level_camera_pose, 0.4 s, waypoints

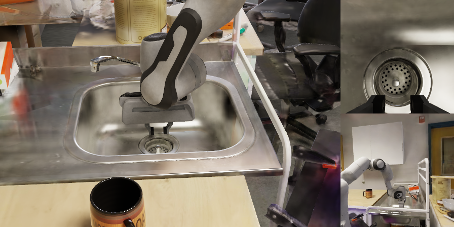R -33 692 980, 0 100 0, 100 0 8, 28. Camera 751, 0 54 84, 100 0 0
R492673495500600500600500508028

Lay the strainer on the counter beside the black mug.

R491676495500600500600500509029
